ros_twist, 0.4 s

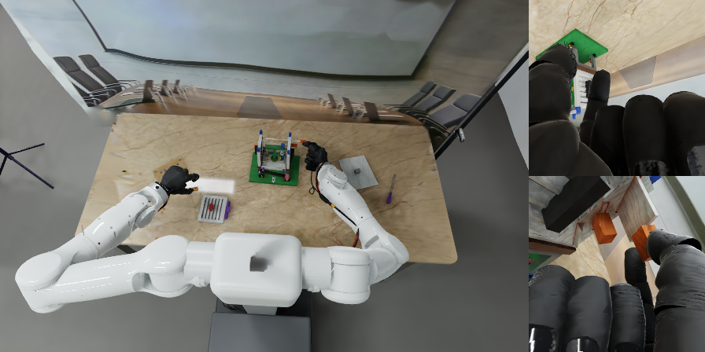R 590 -157 196, 77 47 43, -49 1 87, 14, tips 13 -133 184, 13 -157 184, -3 -130 114, 11 -124 105, 25 -126 96. L 350 269 240, 8 -45 -89, 97 -17 17, 26, tips -15 140 200, -14 163 188, -25 138 99, -4 131 97, 12 130 94. Camera -166 -34 1308, 47 3 -88, 5 -100 -1

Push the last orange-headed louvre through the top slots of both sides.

right_twist: {linear: {x: 0.001, y: 0.025, z: -0.001}, angular: {x: 0.00, y: 0.00, z: 0.00}}
right_gripper: {position: 0.000}
right_thumb: {thumb_x: 0.000, thumb_y: 0.000, thumb_z: 0.000}
right_index: {index_x: 0.000, index_y: 0.000, index_z: 0.000}
right_middle: {middle_x: 0.000, middle_y: 0.000, middle_z: 0.000}
right_ring: {ring_x: 0.000, ring_y: 0.000, ring_z: 0.000}
right_little: {little_x: 0.000, little_y: 0.000, little_z: 0.000}
left_twist: {linear: {x: 0.000, y: 0.000, z: 0.000}, angular: {x: 0.00, y: 0.00, z: 0.00}}
left_gripper: {position: 0.027}
left_thumb: {thumb_x: 0.000, thumb_y: 0.000, thumb_z: 0.000}
left_index: {index_x: 0.000, index_y: 0.000, index_z: 0.000}
left_middle: {middle_x: 0.000, middle_y: 0.000, middle_z: 0.000}
left_ring: {ring_x: 0.000, ring_y: 0.000, ring_z: 0.000}
left_little: {little_x: 0.000, little_y: 0.000, little_z: 0.000}
